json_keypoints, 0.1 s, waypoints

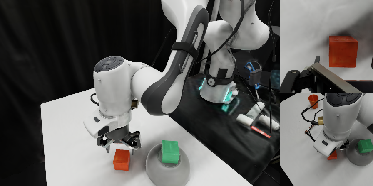R 609 53 82, 0 0 -100, -81 59 0, 85. Camera 705 357 554, -43 -71 -56, -85 53 -2
{"arm": {"points": [609.3, 53.1, 201.7, 651.5, 22.4, 81.6, 566.7, 83.9, 81.8]}}

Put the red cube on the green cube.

{"arm": {"points": [610.0, 54.5, 182.8, 651.6, 22.5, 62.9, 567.7, 85.0, 62.8]}}
